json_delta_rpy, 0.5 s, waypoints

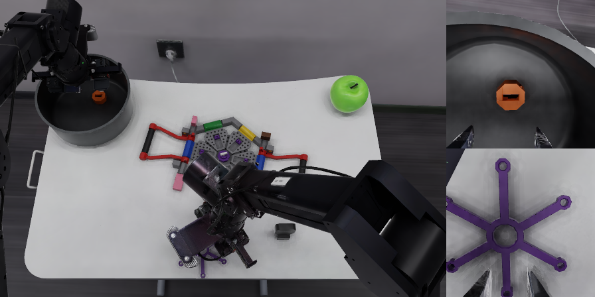R 212 -13 21, -11 19 -98, 85 53 0, 27. L 518 254 68, 21 -5 -98, 6 -100 7, 42. Camera 19 -13 841, 42 -2 -91, 0 -100 2

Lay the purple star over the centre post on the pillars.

{"right": {"position": {"x": -1.5, "y": 0.3, "z": -6.4}, "rotation": {"roll": -0.2, "pitch": 0.1, "yaw": 0.1}, "grip": 0.25}, "left": {"position": {"x": 0.0, "y": 0.0, "z": 0.4}, "rotation": {"roll": 0.1, "pitch": 0.1, "yaw": -0.2}}}
